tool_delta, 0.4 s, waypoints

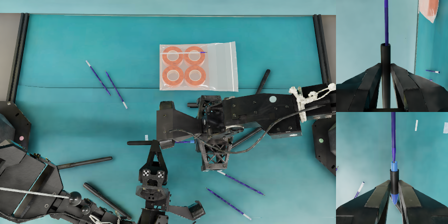R 76 692 149, -15 99 0, -4 -1 100, 6. L -26 698 136, 11 -1 99, -3 100 1, 9. Camera 801, 0 95 30, 100 0 0

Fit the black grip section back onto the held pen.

R512500502500500500494 L500500500500500500491
